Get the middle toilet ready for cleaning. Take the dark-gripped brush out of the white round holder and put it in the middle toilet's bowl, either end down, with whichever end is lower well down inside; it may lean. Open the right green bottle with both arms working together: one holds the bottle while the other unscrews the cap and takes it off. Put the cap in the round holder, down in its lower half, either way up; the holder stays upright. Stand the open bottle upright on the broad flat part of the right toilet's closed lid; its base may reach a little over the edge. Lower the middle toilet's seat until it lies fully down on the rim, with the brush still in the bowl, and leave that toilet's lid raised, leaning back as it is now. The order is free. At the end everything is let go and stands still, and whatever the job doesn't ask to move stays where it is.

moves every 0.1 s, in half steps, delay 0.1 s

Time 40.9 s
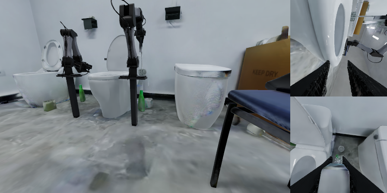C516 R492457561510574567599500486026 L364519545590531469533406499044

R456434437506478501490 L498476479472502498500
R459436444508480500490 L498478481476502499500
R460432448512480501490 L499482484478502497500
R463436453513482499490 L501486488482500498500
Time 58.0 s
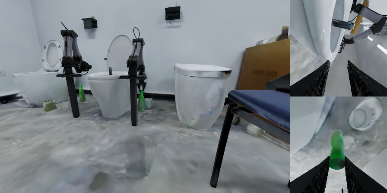C516 R490580561500600500595500530035 L364515541589526463532406512044

R498502500500500500465
R498502500500500500465
R498472500500508500490
R498442500500516500490
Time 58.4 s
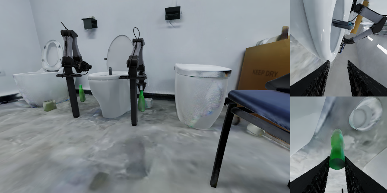C516 R490580561500600500596500529035 L364515541589526463532406512044

R500416492500530502490 L502494519510496502500
R499390485502540502490 L507490536520490504500
R501378486506548501490 L513482562536484506506
R504382489510554500490 L519476584550482507506
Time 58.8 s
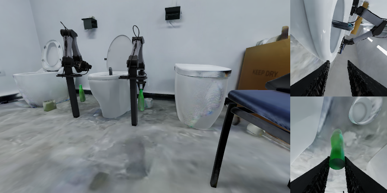C516 R489573557499600496599501516035 L365514543590527466533406511046

R505394485510556500490 L529466592556486506506
R505404477506556501490 L537460592558490504500
R506408471503558503490 L548452582559498500506
R509406469503558503490 L557448578560502499505
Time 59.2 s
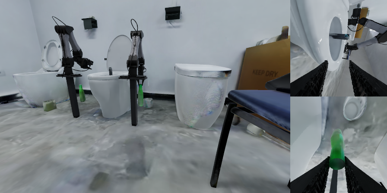C516 R488561556498600500600501491035 L368510552589539478538408490053

R510404472506560501490 L567446570560508497506
R508404473508560502490 L576442565562512497500
R508406473508558502490 L583442559564514495506
R508410471508556502490 L588444558568514496500
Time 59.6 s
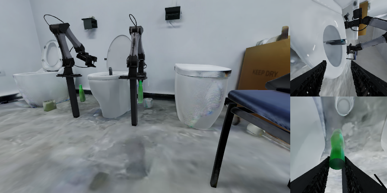C516 R488551552498600500593502465035 L378505556587545480537413467061

R507430477506544501490 L568452554556508496500
R507432475505540503490 L572450554557506492500
R507432475505542503490 L581446550561506491500
R507432475505538503490 L582444546560506488500
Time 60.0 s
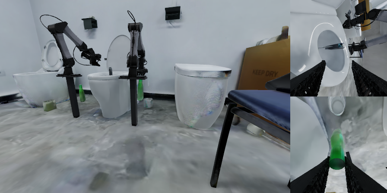C516 R488543549497600502584504445035 L387503558584550480535420451064

R507428477508538502490 L591436542563506485507
R507428479508538502490 L597430545563504481507
R507428477507538504490 L601428542564504477500
R507428477507538504490 L609426538563504475500
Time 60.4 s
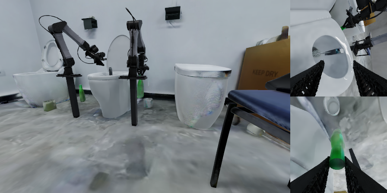C516 R489535546496600503572505431035 L398502556582553481530430435070

R507426477509538504490 L611430536559502472500
R507424479509538504490 L616432533557502471500
R505436487510528502490 L592432536549498472500
R506436489509528504490 L593428532550496468508
